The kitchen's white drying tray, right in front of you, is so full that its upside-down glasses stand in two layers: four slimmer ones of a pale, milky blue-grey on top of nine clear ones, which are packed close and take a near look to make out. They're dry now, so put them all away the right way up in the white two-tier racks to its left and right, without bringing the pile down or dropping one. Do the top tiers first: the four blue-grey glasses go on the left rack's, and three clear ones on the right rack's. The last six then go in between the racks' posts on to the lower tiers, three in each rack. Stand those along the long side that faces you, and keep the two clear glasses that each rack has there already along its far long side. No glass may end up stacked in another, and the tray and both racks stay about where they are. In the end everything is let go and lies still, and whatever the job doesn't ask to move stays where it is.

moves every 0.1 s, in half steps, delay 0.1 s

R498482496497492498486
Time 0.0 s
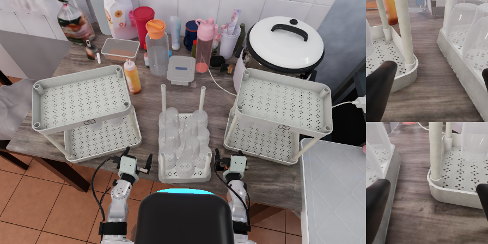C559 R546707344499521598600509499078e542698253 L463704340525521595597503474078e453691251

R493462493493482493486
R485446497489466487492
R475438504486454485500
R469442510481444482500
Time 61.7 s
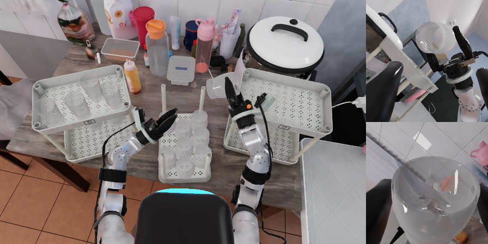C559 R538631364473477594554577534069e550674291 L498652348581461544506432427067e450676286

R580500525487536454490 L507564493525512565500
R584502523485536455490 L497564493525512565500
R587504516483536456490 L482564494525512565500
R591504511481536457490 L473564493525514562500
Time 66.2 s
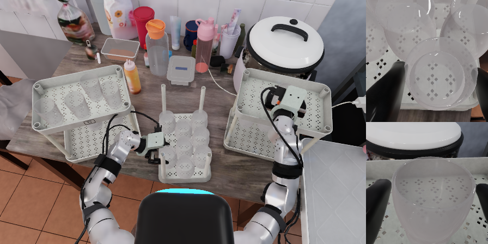C559 R584647366538520590592499461077e567658287 L490700335575566502502500400058e443664290

R486472465 L499444504496494485490
R487472464 L502438511498492479490
R487472464 L498438513499492477490
R485476470503496502500 L496440512499490474490
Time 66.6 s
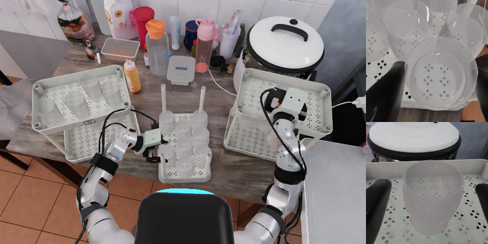C559 R581642361538520590592499461077e568658286 L489694334578562502506495400058e441662290

R480476473505492506500 L495440514498490472490
R472482485510486510500 L494442515497488470490
R463488490512482514500 L494444515495488469490
R451494500519478518500 L496444517493486468490
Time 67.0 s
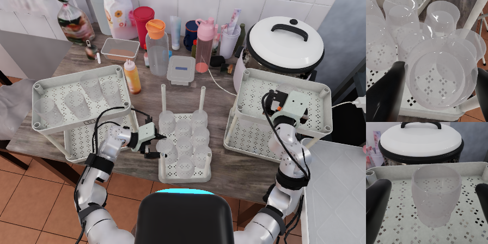C559 R577638357533517593594504466077e568659286 L488687336586551505511491401058e440662289

R443492504522474521500 L497442515493486465490
R438492507525472523500 L501438516492486460490
R435490508525472523500 L507434517492484453490
R431492507527470527500 L516430519491484447490
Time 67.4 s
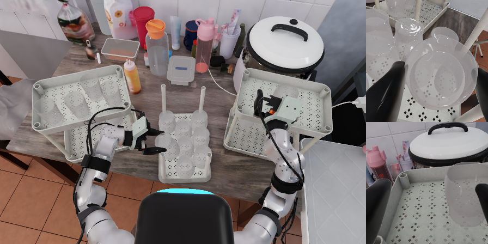C559 R567638358517509598597519482077e566665285 L488680339593535510518482403058e440663289

R430492504526468529500 L523430516490486446490
R427494499527466531500 L530432517489488443490
R426494497526466533500 L533434516489490443490
R425498488522466535500 L533432519487490439490
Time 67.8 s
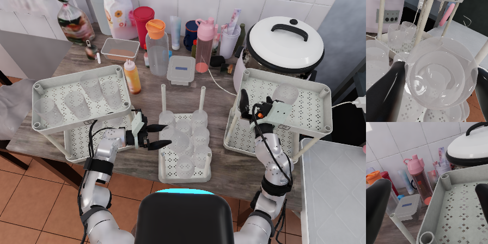C559 R554638359496495600592538506077e562673285 L493672341598507517519468407058e442666288

R427496485519466536500 L534430522487490436490
R429500479517464539500 L529426525483488434490
R430502474514464539500 L523426529483488434490
R435504471510462541500 L510422534482488433490
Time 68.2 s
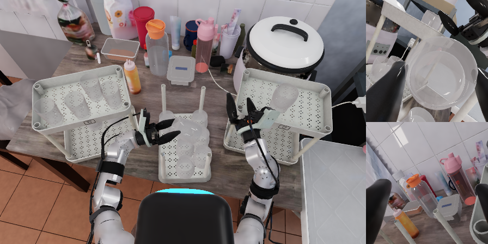C559 R541639356478482596578556528077e555680284 L500664345593475526511452413058e449671289

R438502470510462541500 L503422537480488434490
R439504471507462542500 L495418541480486434490
R441506473507462542500 L493416541480486434490
R442504478507464539500 L490420542480488439490
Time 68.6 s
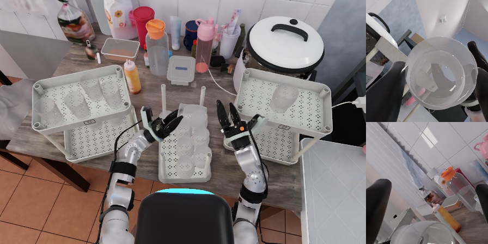C559 R531640352465470589553571545077e549686281 L502654352576448540497437423058e457674290

R444502485504466535500 L488424538482488443490
R450502498503472527500 L495436528487490454490
R455500505503478520500 L502446518492492463490
R468502507502486511500 L503458507499496477490
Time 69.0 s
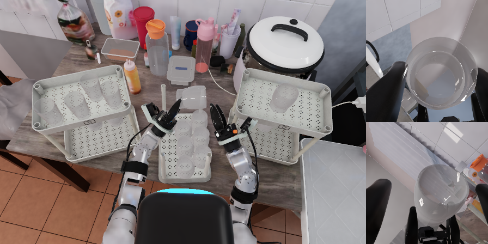C559 R524640350458459581530578555077e543689280 L502646359554435554482429432058e465674291

R479500502500492503500 L501468498505498489490
R486500500 L500476493508500496490
R487500498 L504476491507502497490
R487500498 L504476491507502497490
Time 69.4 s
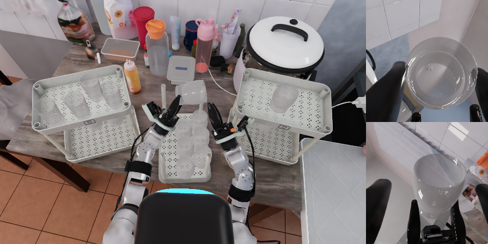C559 R522640351457457580526579556077e542689280 L501644361548433557480429433058e467674291

R485500497 L505476489507504497490
R490500497 L506484492507502497490
R494498498 L505488493
R497498498 L502492497
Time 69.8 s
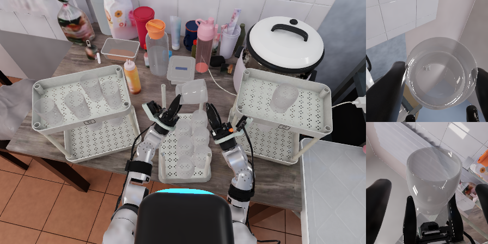C559 R521641351456458579525579556077e542689280 L502642360548431555479430431058e467674291

hold
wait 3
R493486520
R484476540501500496500
R476478551
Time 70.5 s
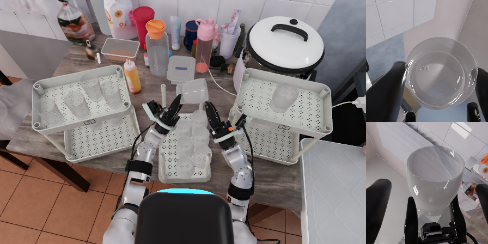C559 R519638352455456578524578558077e541687282 L502641359548431554478431431058e467674291

R477492550496502495500
R482498536
R484500526
R490502515
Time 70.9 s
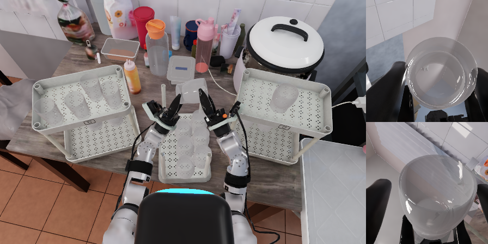C559 R515635359454457578525578557077e540682288 L502641359548430554478432430058e467674291

R493500510
R497500505500500497478
R498500503500500497478
R499500502501500498487
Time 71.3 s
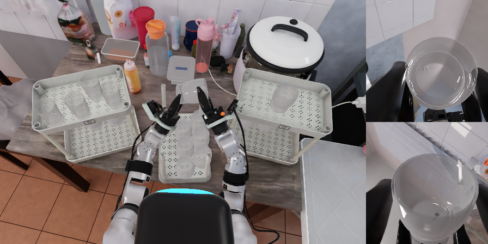C559 R514635360454458578525578557069e539682289 L502641359548430554478432430058e467674291

R500500503500502497487
R500500503500502497487
L500502500499500502514
L500502500499500502512
L500500500500502500508
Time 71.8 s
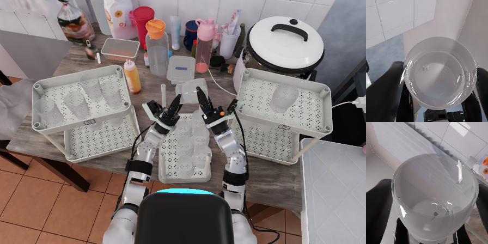C559 R514636361454459579526578556069e539681289 L502641359548431554478431431065e467674291

R501494498
R501494498
R501494498
R513492499 L487520488
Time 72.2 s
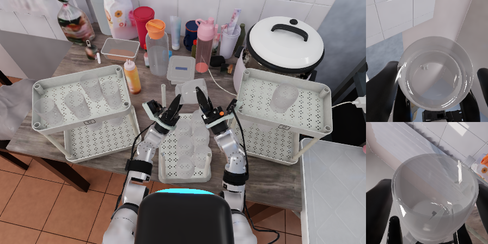C559 R514636361454460579527578556069e540681289 L502641359548430553478432431069e467674291

R524488497 L470536476
R537484497 L464534467501498506500
R543484499 L467520464503496512500
R543486501501500496490 L471506455505494523500
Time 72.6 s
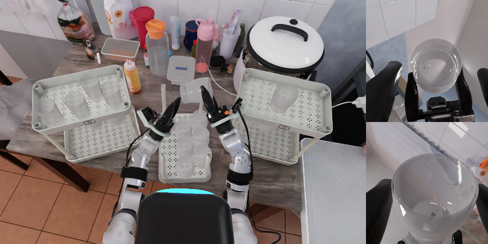C559 R518634361454460579528578556069e542680289 L497646356549432555480430431069e463679287

R541490505498502489490 L471498447508490530500
R537492507498506479490 L472488436511488543500
R535492510496508475490 L472486429514486549500
R532496513495510472490 L471482423514484556500
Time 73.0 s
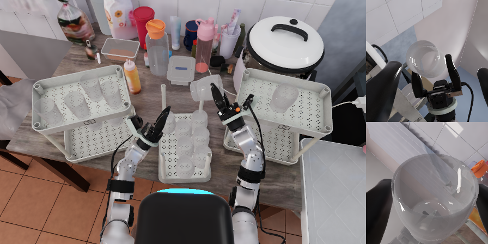C559 R525632362453465581538575555069e548676291 L491647346559441555500431427069e454683279

R533498516497512470490 L473482421513482558500
R532502518496514468490 L482484426512482563500
R531502515496514468490 L488484430511482560500
R530502514495514469490 L501490447507482559500
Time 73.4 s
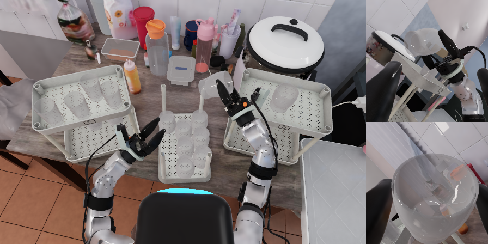C559 R531631364453476585556566550069e554670292 L487644333573462558532444424069e442682271

R532502513495514469490 L512496459504480557500
R535502513495516469490 L529506477500480554500
R539502511495516469490 L538514488497478552500
R539500508495516469490 L554530504491476547500
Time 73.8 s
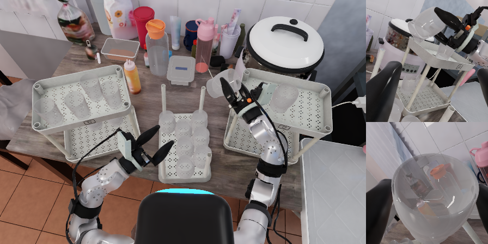C559 R536631366456487589572554543069e558664292 L492643325576487564557464426069e435675272

R543500506494516471490 L562542513486474547500
R544500504493518473490 L563558518483472542500
R545502503491518471490 L560572523479470539500
R546502501490518473490 L542582520480468532500
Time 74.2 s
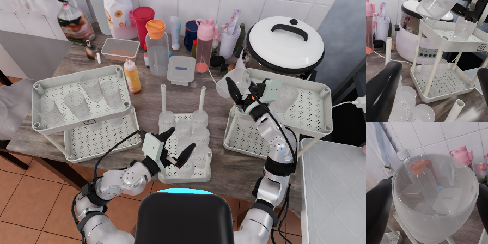C559 R542631367463498593585540535069e562658291 L504647326568509573573480435069e440668285

R549504500488518472490 L526582516483468527500
R549506500487518473490 L505574511488468521500
R550506502485518472490 L496560509492470514500
R549510500484516474490 L488556503495472511500
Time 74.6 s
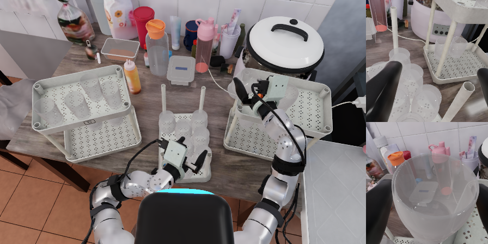C559 R549631367472511595594525524069e564652290 L511660325554526580584488447069e449670290

R549512500484516474490 L484554501497474508500
R547518499485516477490 L480552498498474506500
R542518500488514479490 L478550497498474506500
R537520500490512483490 L476552495498474506500
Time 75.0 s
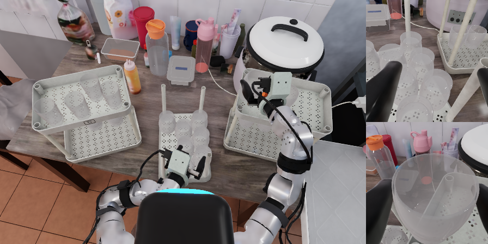C559 R555633366482523596598511516069e565647289 L510670324542531585590493458069e452675287

R534520500490512486490 L475556494500474507500
R527520500494510488490 L475556494500476507500
R523520499497510490490 L476554495501478506500
R520520500499508494490 L480548503501482506500e507534456
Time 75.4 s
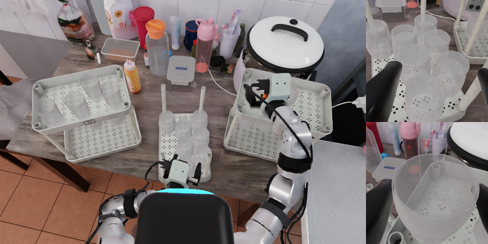C559 R558638366488530595599502512069e566646289 L506680321530534589595497469069e453681281

R517522500501506496490 L485544507501484506500e510530458
R516510499 L489526509501488506500
R513498499504506501490 L489510509502492504500
R513490499503504502490 L492504504
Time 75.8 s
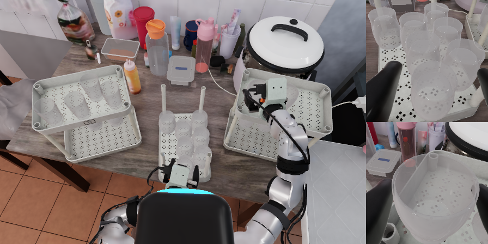C559 R559643366490533594599499511069e567648288 L505686322524535591597500475069e454685276

R513490499503504502490 L492504504
R512494501 L492504504
R513492499503506502490 L492504504
R512492501503504502490 L492504504
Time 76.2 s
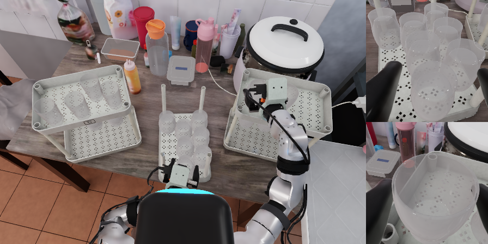C559 R560642366491532594599498510069e567648288 L505687322524535591597501475069e454685276

R507496500 L495502504
hold
hold
hold
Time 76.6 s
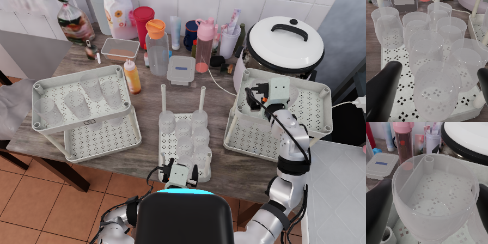C559 R561641366492531595600499509069e567648288 L504687322522535591597501476069e454686275

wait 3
R496508499 L503520507
R494516498500502503490 L505542513498498496500
R490522497 L506554519
R487522498 L508552520
R488518499 L506540519
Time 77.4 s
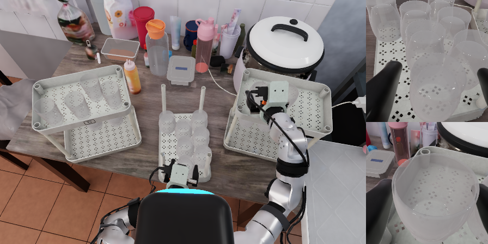C559 R561646366494532595600499506069e568651288 L505694324522536591597498477069e453687273

R490514500 L504532515
R490506500 L503520510
R490504500 L502514504
R490504500 L502506501
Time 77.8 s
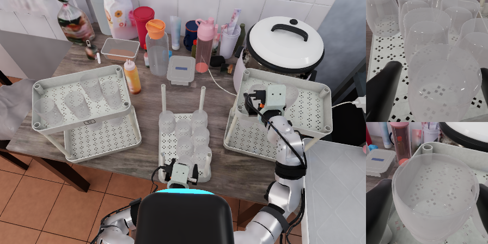C559 R561648366494531595600499506069e568654287 L505699327521536591597499478069e453687272

R490504500
R493504500498496499514 L503500500498502499475
R493504500498496499509 L501500498498500499475
R493506500498498499507 L501500498500500500487
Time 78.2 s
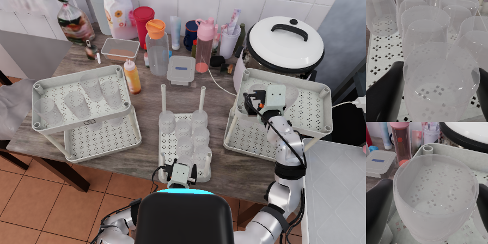C559 R561648366494530595600499507073e568654287 L505700327522536591597499477058e453687272

R496508499 L501500498500500500487
R496508499 L501500498500500500487
R498508499
R500496490 L501484498
